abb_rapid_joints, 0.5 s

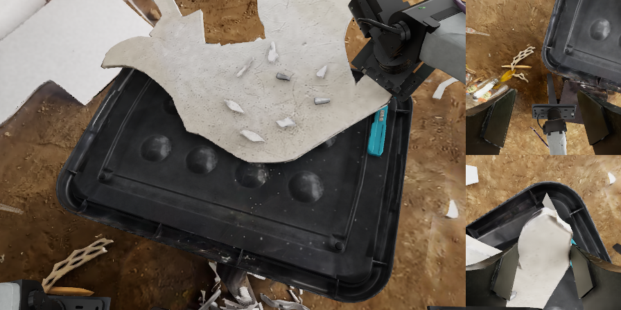R joints 27 123 110 -59 33 68, 455 -246 115, 48 -37 -80, -70 -70 -10, 70. L joints 12 86 111 -87 6 10, 278 447 302, 47 -1 -88, 0 -100 1, 87. Camera -1 0 709, 44 8 -90, 3 -100 -8
T_ROB_R: MoveAbsJ [26.6,122.8,110.0,-59.0,32.8,68.0], vmax, fine, tool0;
T_ROB_R: g_MoveTo 70.1;
T_ROB_L: MoveAbsJ [11.7,86.3,110.6,-87.1,5.8,10.0], vmax, fine, tool0;
T_ROB_L: g_MoveTo 87.0;

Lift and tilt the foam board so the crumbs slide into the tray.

T_ROB_R: MoveAbsJ [30.0,114.5,100.3,-46.9,40.3,69.0], vmax, fine, tool0;
T_ROB_R: g_MoveTo 29.2;
